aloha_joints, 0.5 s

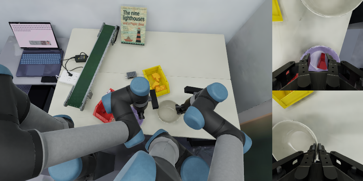R joints -219 -112 149 -119 -80 -40, 281 -248 113, 0 23 -97, 0 -97 -23, 5. L joints -243 -88 136 -137 -95 16, 274 -32 101, -7 -3 -100, -98 -19 8, 36. Camera 31 -18 931, 41 1 -91, 5 -100 1
[-4.234, -1.535, 2.368, -2.394, -1.650, 0.282, 0.42, -3.825, -1.948, 2.601, -2.072, -1.388, -0.695, 0.06]

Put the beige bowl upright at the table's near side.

[-3.974, -1.165, 1.847, -2.289, -1.794, -0.167, 0.42, -3.825, -1.948, 2.601, -2.071, -1.388, -0.695, 0.00]
